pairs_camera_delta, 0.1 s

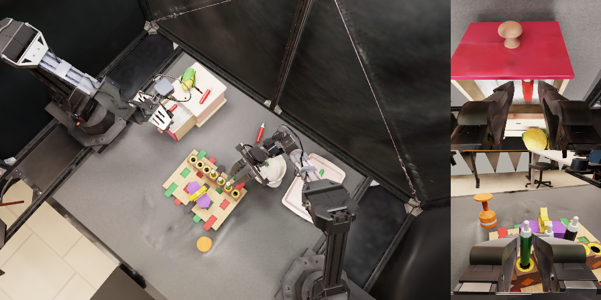R 17 103 1014, -78 62 9, -59 -78 22, 13. L -198 -129 1104, 37 -9 92, -71 -67 22, 29. Camera 1107, -1 -29 -96

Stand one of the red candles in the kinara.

R: position x=-1 y=+2 z=+7 rotation rx=-0.2 ry=+0.0 rz=-0.1 grip=-13 | L: grip=+1
